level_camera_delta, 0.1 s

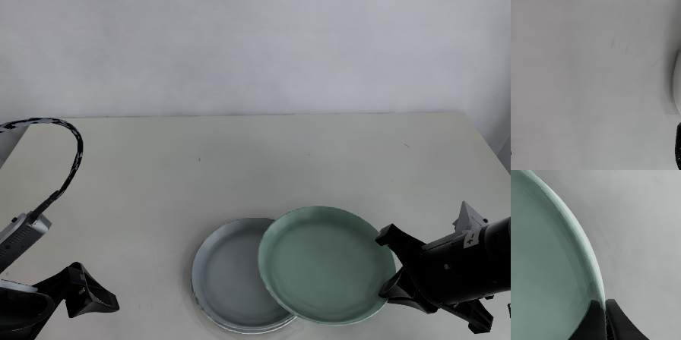R 160 430 212, -39 89 23, 72 45 -53, 4. L -210 428 167, 41 88 25, 76 -48 44, 93. Camera 509, -1 71 70, 100 1 0

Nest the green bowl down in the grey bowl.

R460495520505493501496 L500500500500500500501
